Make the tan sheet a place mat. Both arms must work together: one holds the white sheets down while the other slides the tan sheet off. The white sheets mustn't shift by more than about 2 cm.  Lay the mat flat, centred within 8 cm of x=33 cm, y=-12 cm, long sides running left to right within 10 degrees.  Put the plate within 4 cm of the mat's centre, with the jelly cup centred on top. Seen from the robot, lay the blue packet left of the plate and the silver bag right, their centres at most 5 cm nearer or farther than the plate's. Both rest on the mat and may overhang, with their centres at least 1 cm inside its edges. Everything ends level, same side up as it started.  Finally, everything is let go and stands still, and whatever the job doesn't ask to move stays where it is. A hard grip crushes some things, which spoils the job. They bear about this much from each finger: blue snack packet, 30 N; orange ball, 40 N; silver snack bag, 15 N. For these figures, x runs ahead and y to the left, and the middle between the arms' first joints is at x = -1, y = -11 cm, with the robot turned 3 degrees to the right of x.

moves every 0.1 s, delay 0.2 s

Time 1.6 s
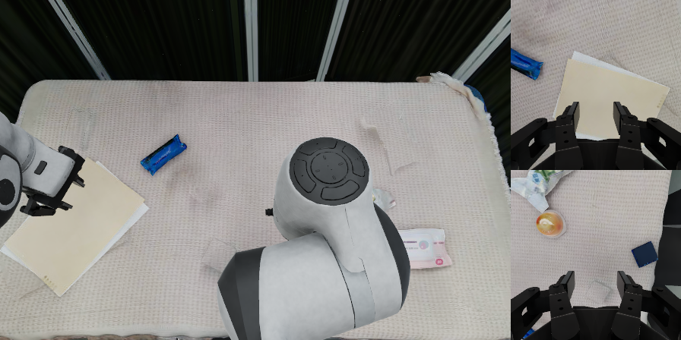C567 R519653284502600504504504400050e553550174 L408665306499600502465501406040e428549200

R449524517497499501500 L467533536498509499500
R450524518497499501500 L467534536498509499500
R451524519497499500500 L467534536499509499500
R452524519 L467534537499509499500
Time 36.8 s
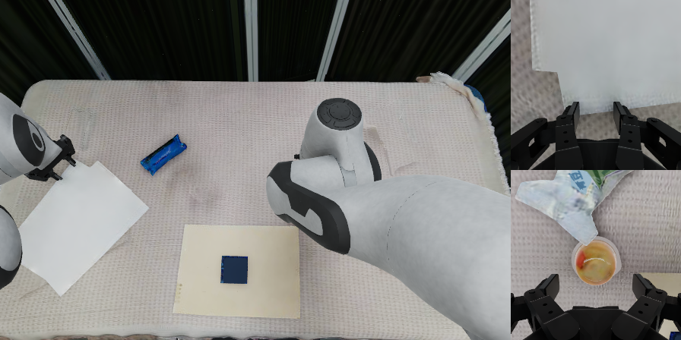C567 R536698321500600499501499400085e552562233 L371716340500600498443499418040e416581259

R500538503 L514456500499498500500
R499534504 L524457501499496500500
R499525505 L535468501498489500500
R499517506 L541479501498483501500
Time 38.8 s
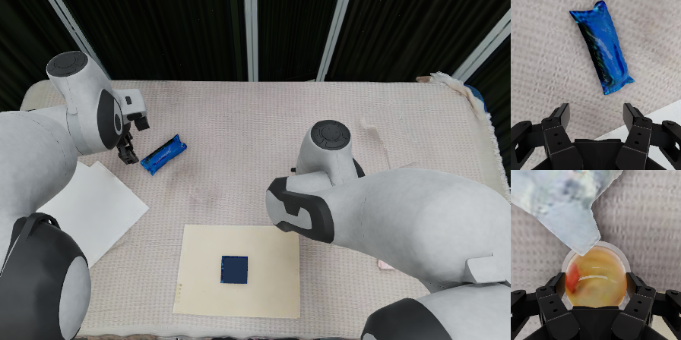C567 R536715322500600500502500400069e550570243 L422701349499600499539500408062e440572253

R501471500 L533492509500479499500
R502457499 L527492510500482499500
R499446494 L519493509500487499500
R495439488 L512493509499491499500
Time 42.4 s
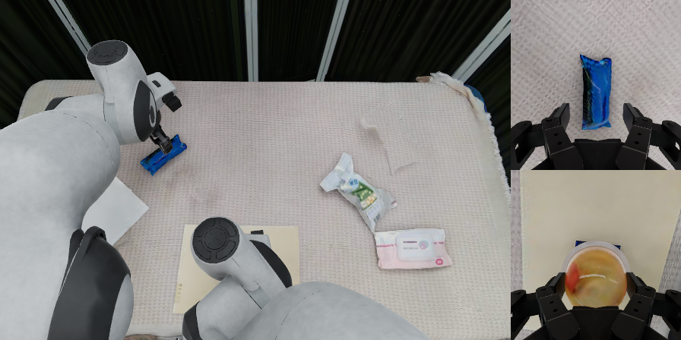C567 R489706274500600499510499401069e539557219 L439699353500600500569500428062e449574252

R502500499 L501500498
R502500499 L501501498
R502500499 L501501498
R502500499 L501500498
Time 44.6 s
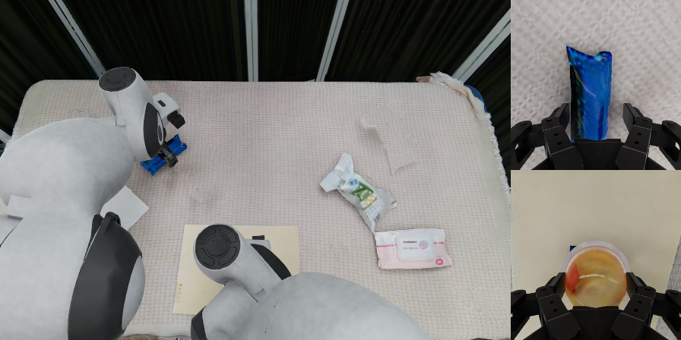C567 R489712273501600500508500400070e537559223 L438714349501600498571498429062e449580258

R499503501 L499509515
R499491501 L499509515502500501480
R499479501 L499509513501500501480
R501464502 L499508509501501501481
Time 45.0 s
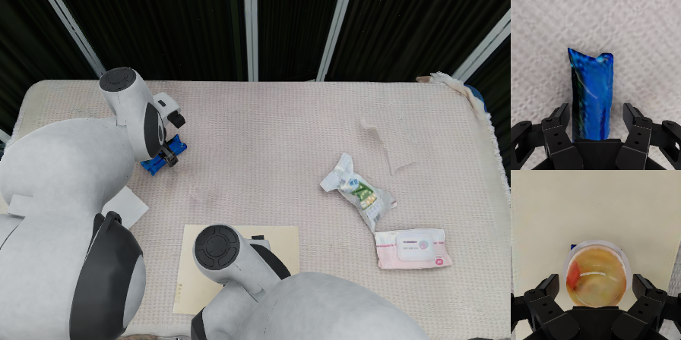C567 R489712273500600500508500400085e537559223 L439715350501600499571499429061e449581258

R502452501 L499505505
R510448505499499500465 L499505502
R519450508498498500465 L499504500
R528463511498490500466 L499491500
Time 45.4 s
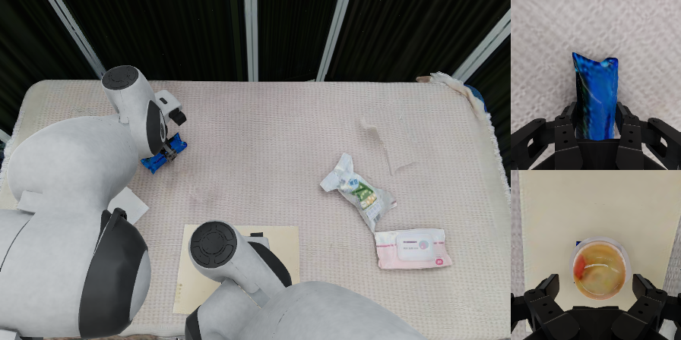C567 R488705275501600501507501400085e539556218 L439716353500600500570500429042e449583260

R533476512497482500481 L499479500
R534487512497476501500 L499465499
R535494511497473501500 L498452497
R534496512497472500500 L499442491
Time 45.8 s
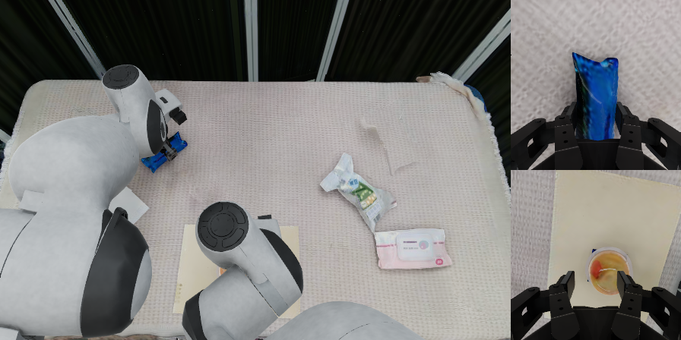C567 R494694280501600503518502402050e544553210 L439715354500600501570500429042e449582260

R534496512497472500500 L499435486
R532495512497472500500 L503439473497498502500
R532495513497472501500 L505447461497497502500
R532494513497471501500 L508463446496492503500
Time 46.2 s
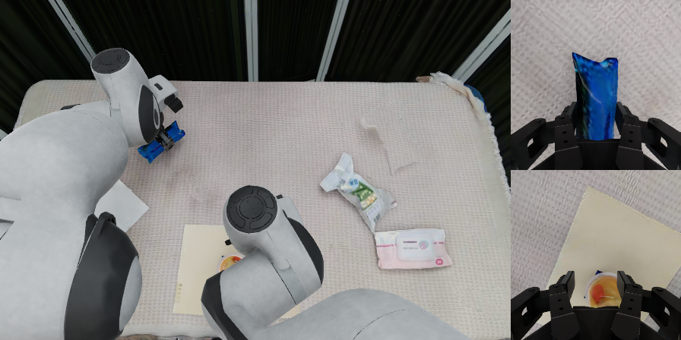C567 R504694285501600502544501410050e546552211 L439704357502600503570501429042e448578256

R532494514497471501500 L510475435496489503500
R531493515497472501500 L511484429496486502500
R529493516497472501500 L511487429498486502500
R528493517497472501500 L511488431499485502500
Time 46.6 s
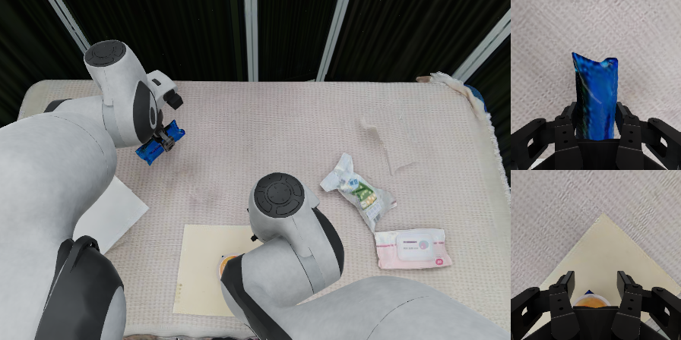C567 R514694290501600502568501427050e548552212 L442696350502600501575500433042e448570249

R528493518497471501500 L510487431499485502500
R528495518497471501500 L511487431499485502500
R529496519497471501500 L511486432499486501500
R529497519496472501500 L512487432500486501500
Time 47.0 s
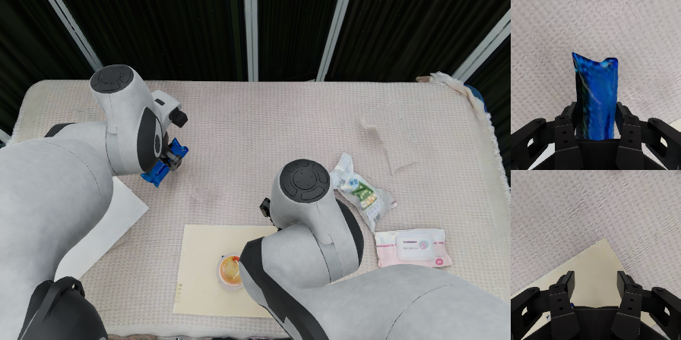C567 R522693295502600503586500449050e550552212 L446696336501600500584499445042e449564240

R529498519496472501500 L512488432500486501500
R528500520496471501500 L512489432500485500500
R527502521496471502500 L513489432500486500500
R527504522496471502500 L513490432500486499500
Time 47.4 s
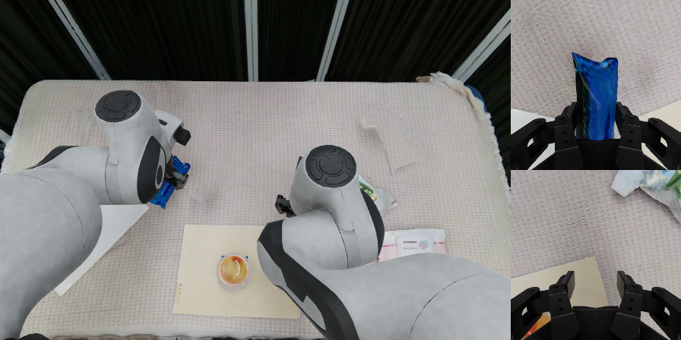C567 R532691300502600503597499475050e552552213 L450695322500600500591500458042e447558231

R527504522496471502500 L514490432500486499500
R527504522496472502500 L515491432500486499500
R527504522496472502500 L515491432500486499500
R527504523496471502500 L516492432500486499500
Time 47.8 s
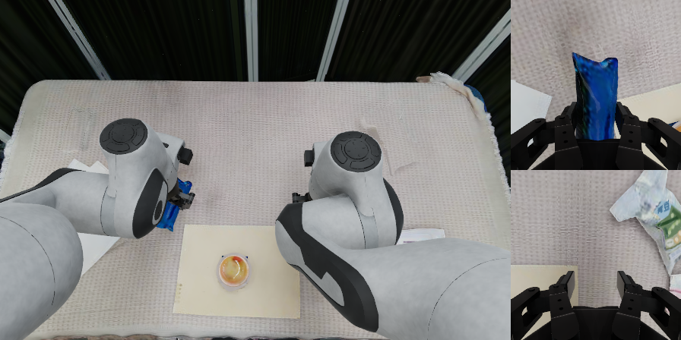C567 R541690306502600503600498504050e554553215 L453694308499600500596501472042e442554223

R527504523496471502500 L517492433501487498500
R518504517496479502500 L513493446501491498500
R516505516496481502500 L512494449501492498500
R514504515496482502500 L510495453501492499500
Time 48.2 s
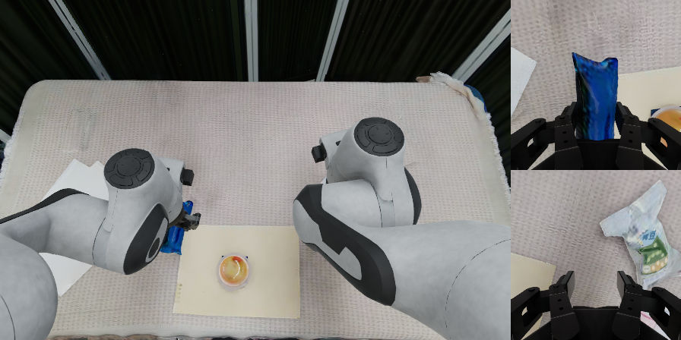C567 R549690311502600503595497532050e556554219 L457694295498600499599502486042e437551215

R514504514496482502500 L510496455501492499500
R512504512496487502500 L507496461501494499500
R511504511496488502500 L504499466501497499500
R509504510497489502500 L502501470
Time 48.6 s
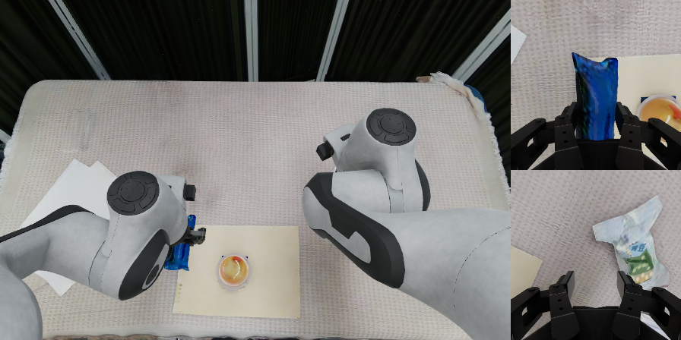C567 R554690315502600503588497547050e557555221 L461694287499600499600501494042e434550210

R509504509497489502500 L501503471
R508504508497490502500 L501504472501499500500
R508503508497491502500 L501504473
R508503508497491502500 L501504474
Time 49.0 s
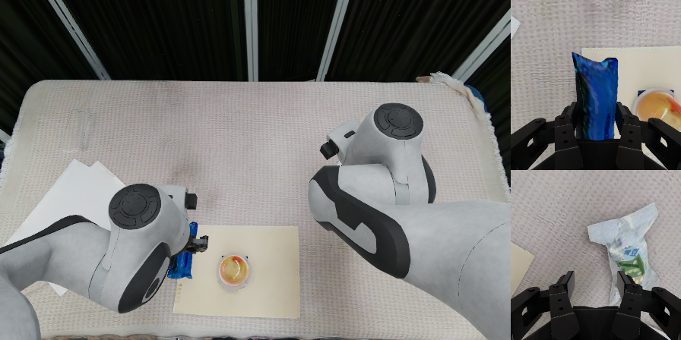C567 R557690317502600503584497554050e558556222 L462695283500600499600500496042e433550208

R508503508497491502500 L501504475
R507504508497492502500 L501504476
R505504506496494502500 L501502478
R503504505496495502500 L500501480
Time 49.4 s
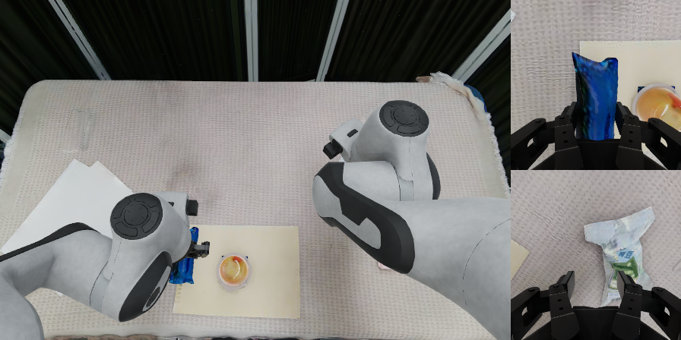C567 R559690318502600503580496560050e558556223 L462697280500600500600500497042e433550208

R501504504497496502500 L500500482
R501504504497497502500 L499499483
R501503503497497502500 L499499483
R501503503497497502500 L499499483
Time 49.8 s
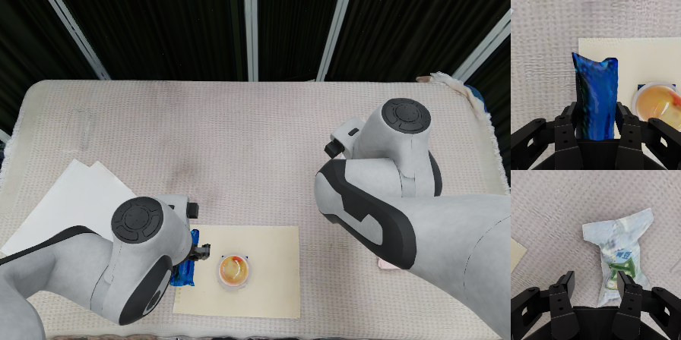C567 R559690319502600502579497562050e559556224 L463697279500600500600500497042e433550208

R500503504498498502500 L500499484
R499503503498499502500 L501497488
R497502502 L501496493
R496501500 L501496498
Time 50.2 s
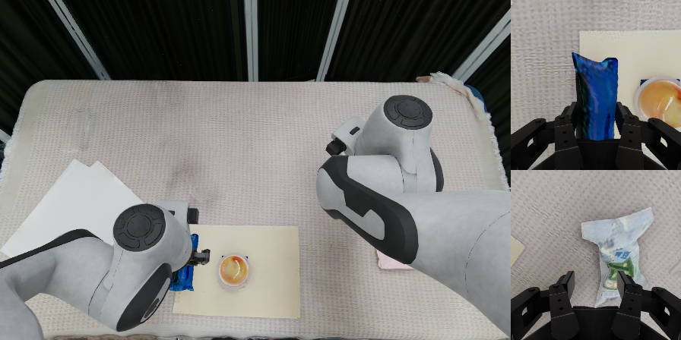C567 R561690319502600501577498564050e559557225 L462698276499600500600501497042e433549207

R497499500 L500497500
R498498499 L499499501
R499498499 L498501501
R500498499 L498502501
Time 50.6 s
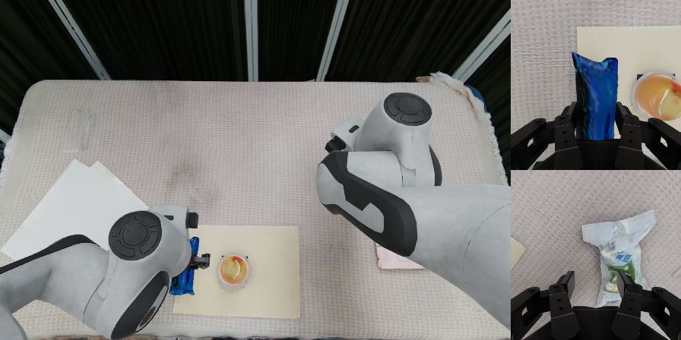C567 R560691320501600499577500564050e560558226 L463697275500600501600500497042e430549205

R500498498 L498502501
R500498498 L499502501
R500498498 L499502501
R500498499 L499502501
R500498499 L499502501
R500498499 L499502501
R500498499 L499502501
R500498499 L499502501
R500498499 L499502502
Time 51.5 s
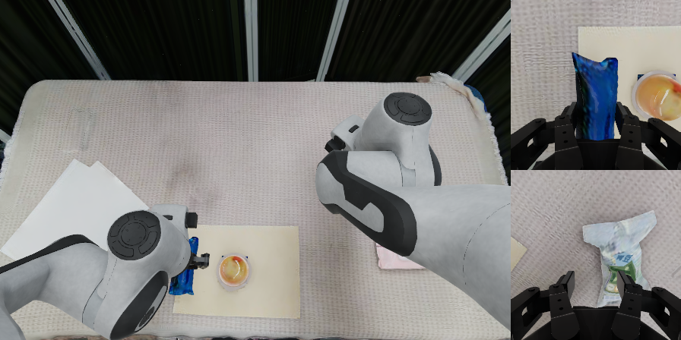C567 R560691320500600499577500564050e560558226 L463697275500600501600500497042e430549204

R500498499 L500501502
R500498499 L500501502
R500499498 L500501502
R508500503501494500500 L500512502500499500500
R514502507501490500500 L501521502
R519503510501488500500 L502526502
R519508511500492500500 L503527502
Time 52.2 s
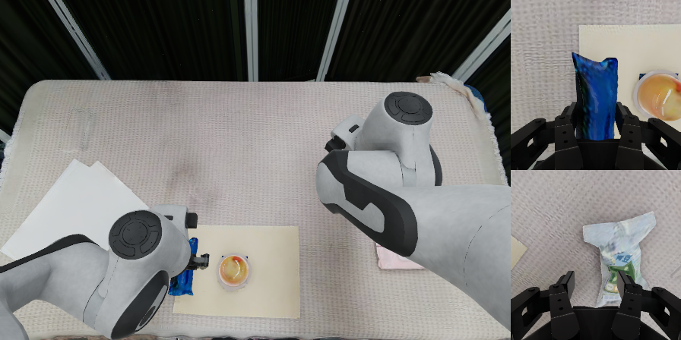C567 R560691320500600500575500566050e560558226 L462698274500600500600500497042e431549206

R515512511500496500500 L504524502
R511517511 L505519503
R508520511 L506514504
R507521512 L506510504
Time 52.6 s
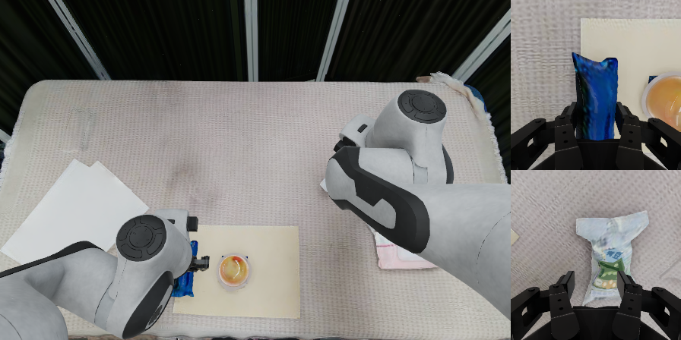C567 R565690321500600500570500571050e561558226 L461705274499600499600501498042e437551213

R508522513 L506509503
R509521513 L506508502
R510521514 L506509502
R508518513 L506506502
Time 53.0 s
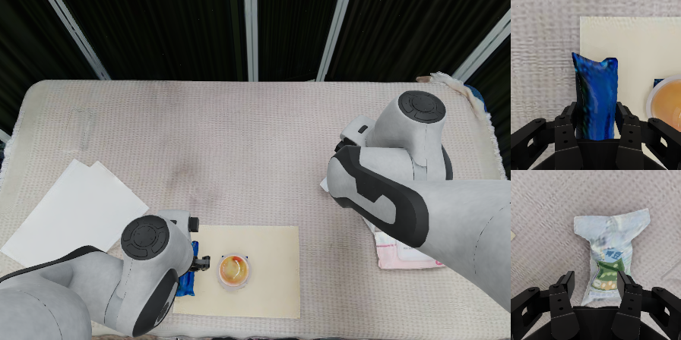C567 R565692321500600499570501571050e562559228 L461708274499600499600501498042e441552217

R507516512 L506504502
R506513511 L505502503
R505512511 L505500503
R505512510 L505500502
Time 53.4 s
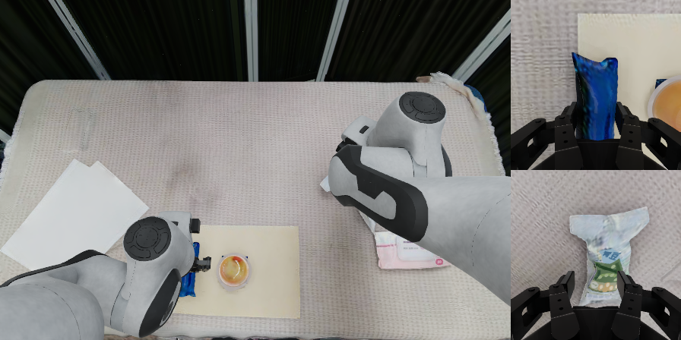C567 R566694322500600499570501571050e562560230 L461710274499600498600501498042e444553218

R505512510 L505500502
R505511508 L504500501
R504509506 L503501500
R502505504
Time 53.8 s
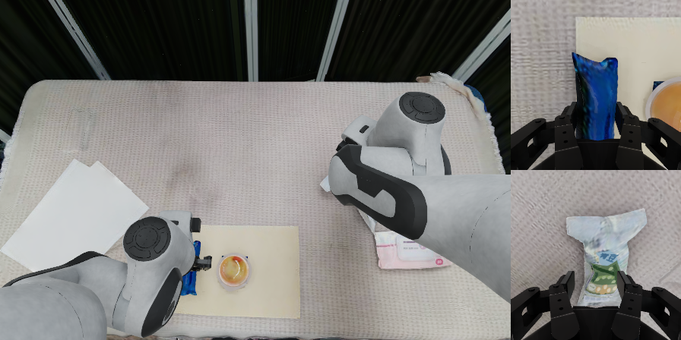C567 R567696323500600500570500571050e562561231 L462710275500600500600500498042e444553219

R501501502
R500497500
R500496499
R500497498
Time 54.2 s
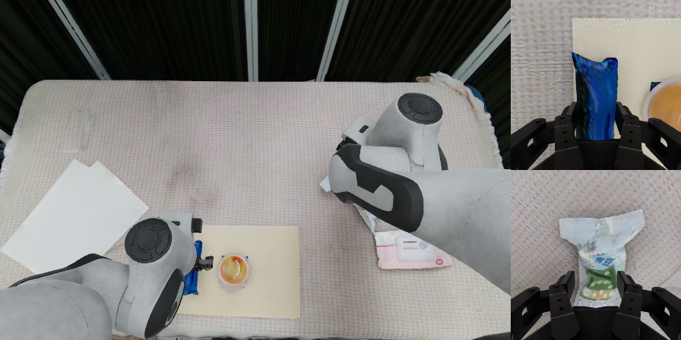C567 R568698325500600500570501572050e563562234 L463710275500600500600500498042e445553219

R500497497
R500497497
R500497497
R499497497
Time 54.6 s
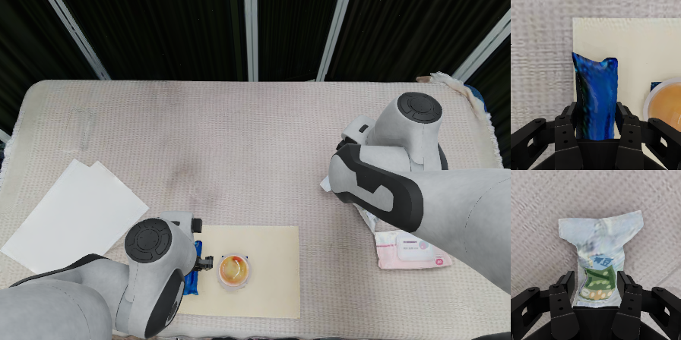C567 R568698325500600500569500572050e563562234 L463710275500600500600500498042e445553219

R499497497
R499497497
R499497497
R499498497
R499498497
R499499496
R499500496
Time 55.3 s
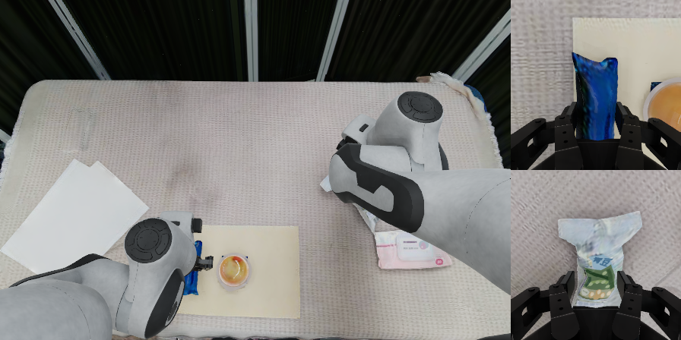C567 R568697325500600500569500572050e563562233 L463710275500600500600500498042e445553219

R499500497
hold
hold
hold
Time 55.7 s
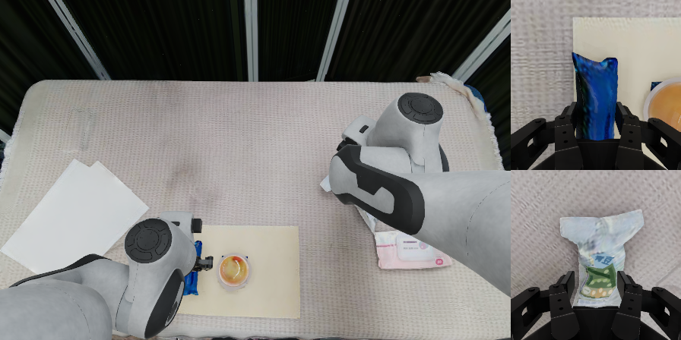C567 R568697325500600500569500572050e563562233 L463710275500600500600500498042e445553219

hold
R501509503500501501500 L501503502
R502518505500502501500 L501508504
R502525506 L502511504
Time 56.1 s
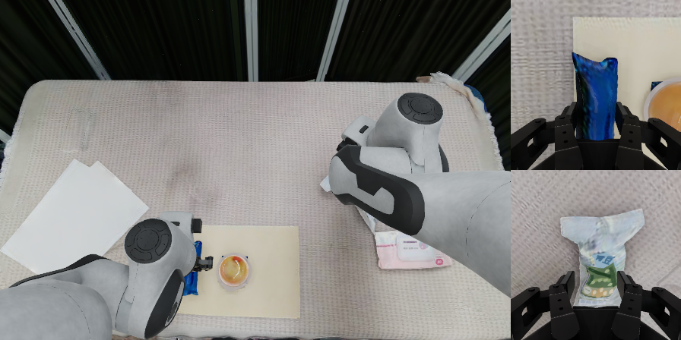C567 R568697324500600500570500572050e563562233 L463710275500600500600500498042e445553219

R503531508500503501500 L501514505
R503535510 L499515505
R504537511 L499515506
R504535512 L500512507
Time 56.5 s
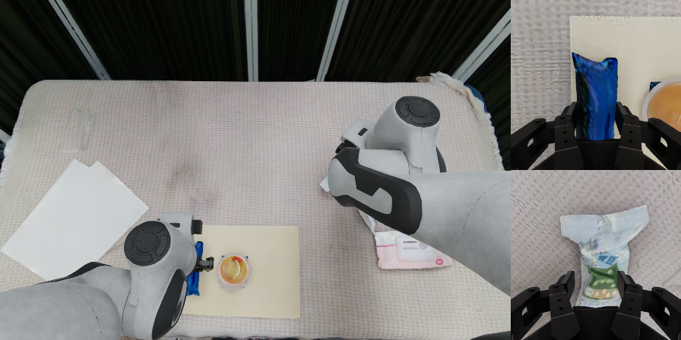C567 R567700323500600499571501570050e563563234 L463712275501600501600499498042e447554220

R505532513 L501509508
R505524513 L501506507499500501520
R505518514 L501504507499500501520
R495512504502502499500 L501498505499500501519
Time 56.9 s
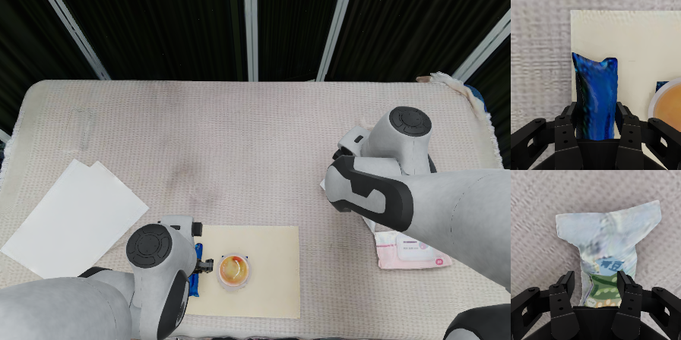C567 R567707323499600498572502570050e564565238 L463714274501600501600499498042e448555223

R485510493502505499500 L500492504499500501507
R482510490502505500500 L500491503
R473509481501506500500 L498477502
R468507473500507500500 L497463501
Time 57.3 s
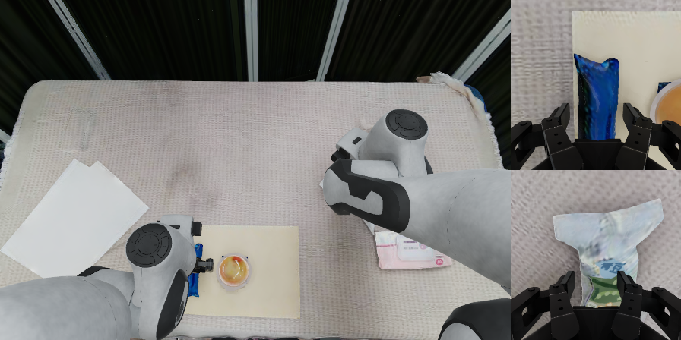C567 R566709323500600499574501568050e563566239 L462714275500600501600500497062e448555222

R465507468500508500500 L496454499
R463507465500509500500 L487451498499498498523
R463507465500510500500 L478453496499498498523
R465507464500511500500 L465461494499498499522
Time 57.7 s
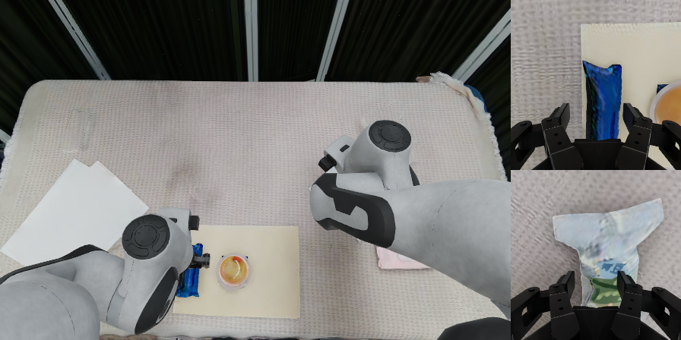C567 R558709317500600500579500562050e560564236 L460708277498600500600502496062e441552217

R466507464500511500500 L456467494499498499510
R467507463500512500500 L452472495
R468507462500512500500 L451474496
R470507460500513500500 L451475496
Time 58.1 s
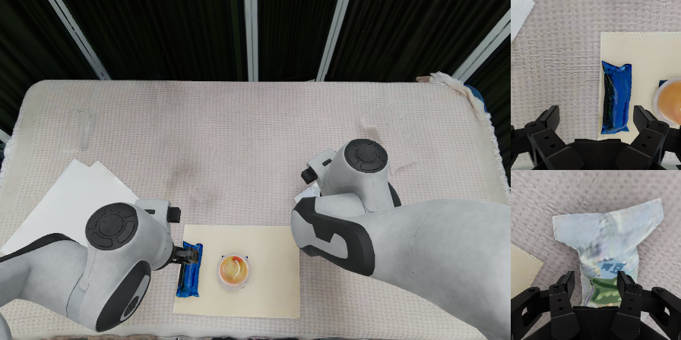C567 R547709308500600500585500553050e556561232 L452697277500600500600500497085e428549205

R471507459500513500500 L451475497
R473507459500513500500 L453476497
R474507458500513501500 L454476497
R475506458500513501500 L461479497
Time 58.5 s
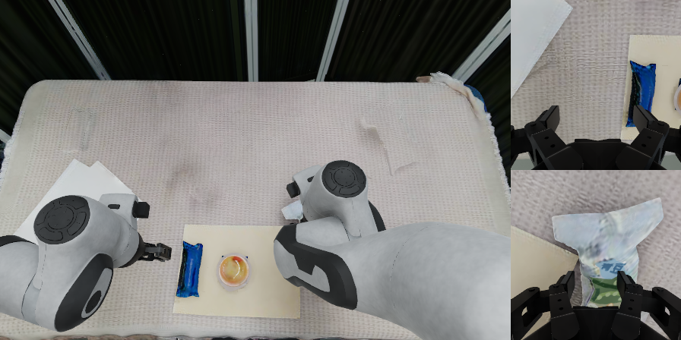C567 R537709298500600500591500541050e552558227 L439692278501600499600499498085e421550196

R475506458500513501500 L466481497
R474506457499514500500 L474485498
R473506457499514501500 L479488498500500503500
R475505460499513501500 L483491499500500503500
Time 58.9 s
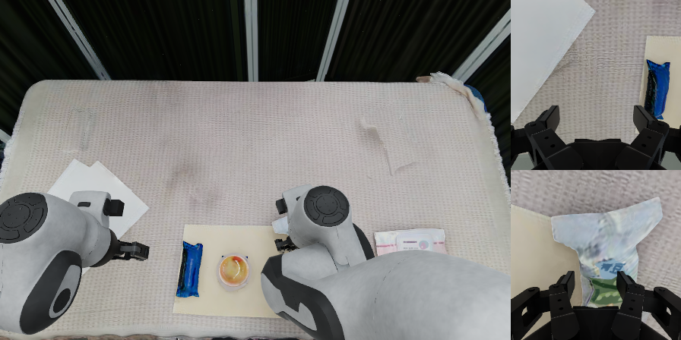C567 R530709287500600501596499529050e550556222 L430687278503600500600497498085e417550189

R477505464500511501500 L486492498499501503500
R482505471500509501500 L487493498499501503500e490504490
R486505477500508501500 L487493498499501503500e490504490
R491505485500505501500 L489493498499500503500
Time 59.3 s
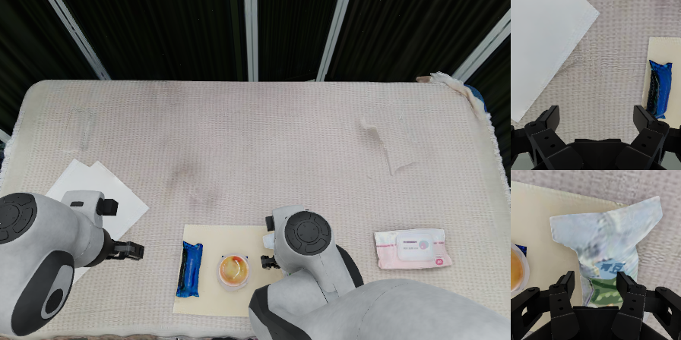C567 R522709277501600500599499517050e548554218 L428687278503600501600497498085e416551187

R495505491500503501500 L491492499499500503500
R495500505 L494493500
R495496516 L497495501
R495482517 L500498501
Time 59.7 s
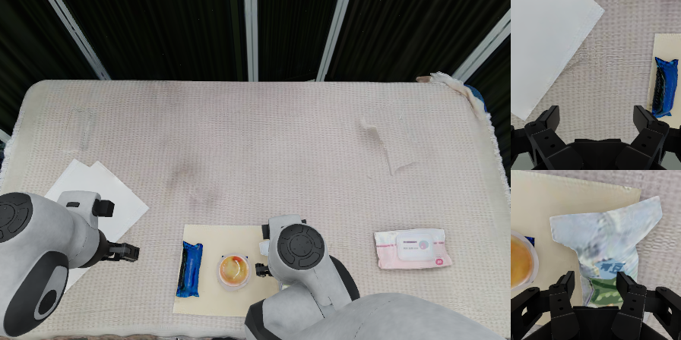C567 R520709273501600500599499513050e547554215 L426686277501600500600499497085e415551185

R496470517 L501500500
R501460514500502501535
R506454510500501501535
R514453507500500502534
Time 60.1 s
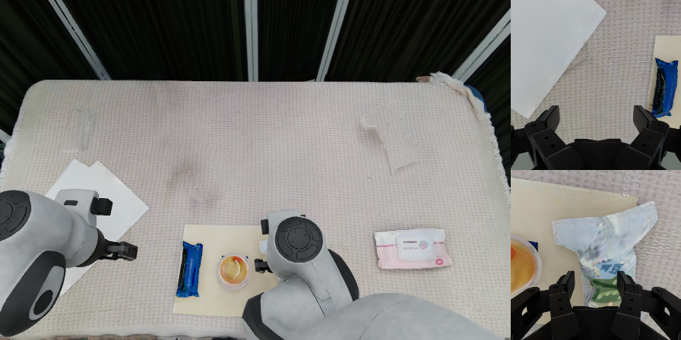C567 R520706275501600500599499512051e548553213 L425684277500600500600500497085e414552184

R520455505500499502522 L499501500
R525458504501499503509 L499501500
R527462502501499503500 L499501500
R520473501500499504500 L499501500
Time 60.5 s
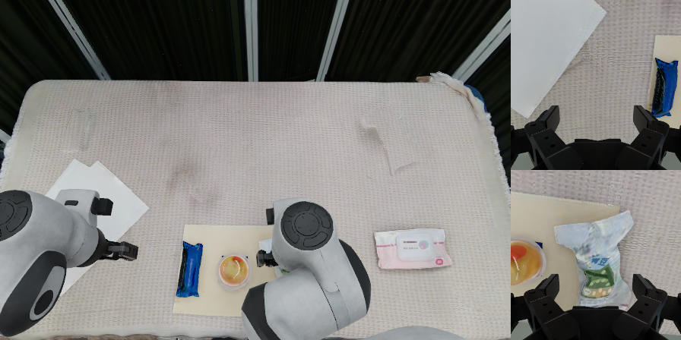C567 R523693277503600500599497511085e552550200 L426684277500600500600500498085e414552184

R517476500500499504500 L499501500
R514479500500499504500 L499501500
R512481500500499504500 L499501500e496501501
R511483501500499504500 L499501500e495501501
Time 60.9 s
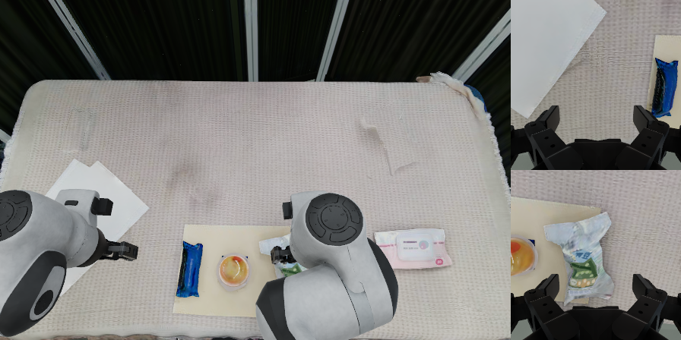C567 R530685277503600500599497510085e556549190 L426684277500600500600500498085e414552184

R509485501500498504500
R508487501500498504500
R507488502500498504500
R506489502500498503500
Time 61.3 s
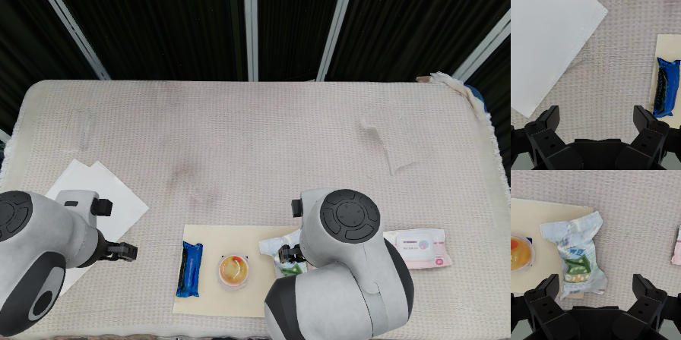C567 R534680277503600500599497510085e558549185 L425685277500600499600500498085e413552184

R506489502500498503500
R506489502500498503500
R505491503500498503500
R503493503500498504500
